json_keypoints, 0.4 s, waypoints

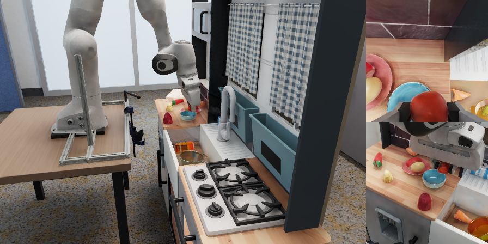R 435 -9 65, 13 -2 -99, 3 -100 3, 36. Camera 166 -1171 494, 18 90 -39, 98 -20 -1
{"arm": {"points": [418.9, -6.3, 184.2, 434.2, 19.2, 64.6, 435.8, -37.2, 66.1]}}

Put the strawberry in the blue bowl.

{"arm": {"points": [408.1, 12.6, 191.7, 422.4, 38.2, 72.3, 422.4, -15.2, 72.8]}}
